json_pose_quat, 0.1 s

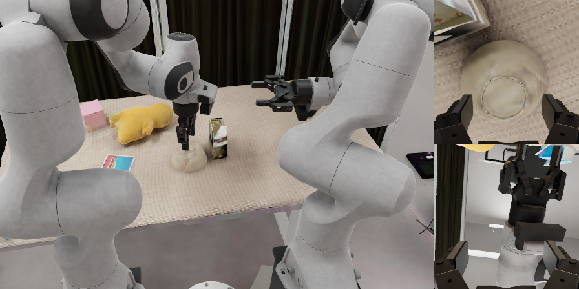R 461 -213 205, 6 100 4, -99 6 -14, 68. L 424 2 90, -3 -1 -100, -93 35 3, 62. Camera -478 72 870, 74 -13 -66, -17 -99 0
{"right": {"position": [0.461, -0.213, 0.205], "rotation": [0.558, -0.509, 0.469, 0.458], "gripper": 0.068}, "left": {"position": [0.424, 0.002, 0.090], "rotation": [0.014, 0.568, -0.823, -0.006], "gripper": 0.062}}

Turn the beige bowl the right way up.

{"left": {"position": [0.426, 0.002, 0.077], "rotation": [0.001, 0.571, -0.821, 0.000]}}
